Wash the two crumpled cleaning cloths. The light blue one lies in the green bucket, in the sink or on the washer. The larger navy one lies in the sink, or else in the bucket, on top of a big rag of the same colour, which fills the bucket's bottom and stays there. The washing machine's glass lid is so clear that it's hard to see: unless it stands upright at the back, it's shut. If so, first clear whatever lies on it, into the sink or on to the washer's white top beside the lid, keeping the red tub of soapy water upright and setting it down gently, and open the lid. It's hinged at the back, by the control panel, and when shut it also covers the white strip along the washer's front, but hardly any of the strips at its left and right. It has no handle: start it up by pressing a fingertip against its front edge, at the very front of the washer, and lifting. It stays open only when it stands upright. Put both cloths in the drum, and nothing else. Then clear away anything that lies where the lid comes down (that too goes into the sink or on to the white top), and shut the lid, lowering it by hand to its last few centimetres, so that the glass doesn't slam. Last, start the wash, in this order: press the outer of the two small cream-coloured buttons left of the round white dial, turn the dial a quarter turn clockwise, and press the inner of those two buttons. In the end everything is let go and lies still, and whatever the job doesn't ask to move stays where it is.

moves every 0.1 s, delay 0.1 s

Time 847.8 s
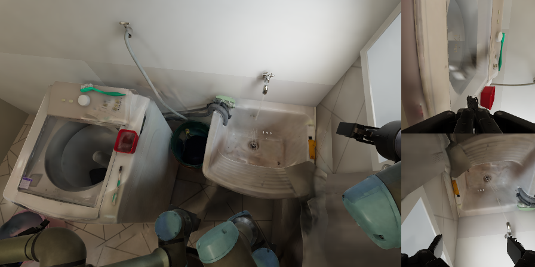C567 R589626298512589545405497531087 L310729249536531588506405531000

L498476558490495506500
L499485575488494507500
L499488579488494507500
L499489583487494507500
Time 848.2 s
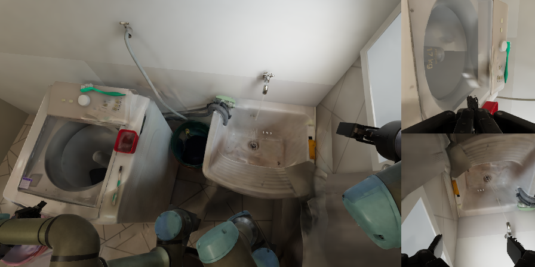C567 R589626298512589545405497531087 L308723274527546584511411545000

L499489582487494507500
L499489582487493507500
L499490581487493507500
L499490581487493507500
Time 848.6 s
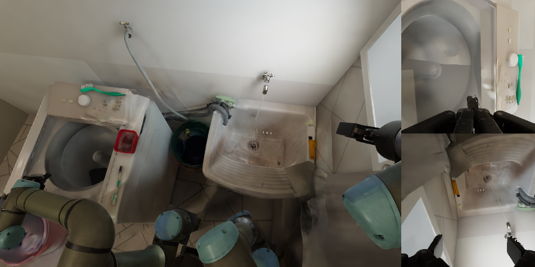C567 R589626298512589545405497531087 L307719304515562577514421560000

L499490581487494507500
L499490581487494508500
L498490582487494508500
L498495582488494508500
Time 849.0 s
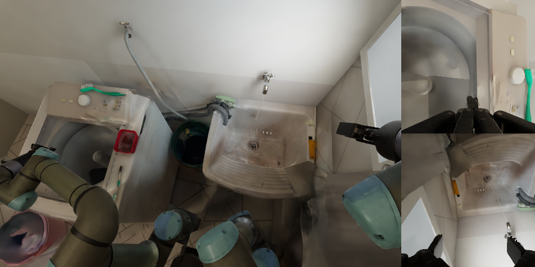C567 R589626298512589545405497531087 L306716333503575566516434574000

L498498582489495507500
L497501582489495507500
L497503583489495507500
L498507581490496507500
